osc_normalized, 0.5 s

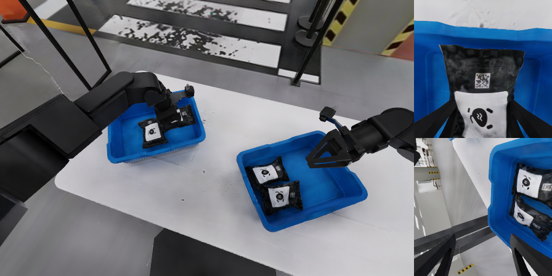R 388 -231 183, -26 81 -53, 15 -51 -85, 67. L 601 135 70, 9 -27 -96, -95 -32 0, 57. Base. Camera 217 24 600, 50 0 -87, 0 -100 0

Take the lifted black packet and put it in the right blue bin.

[0.147, 0.309, 0.066, -0.052, -0.025, 0.083, -0.37, -0.188, -0.104, 0.278, -0.199, -0.103, 0.089, 0.39, 0.000, 0.000, -0.003]
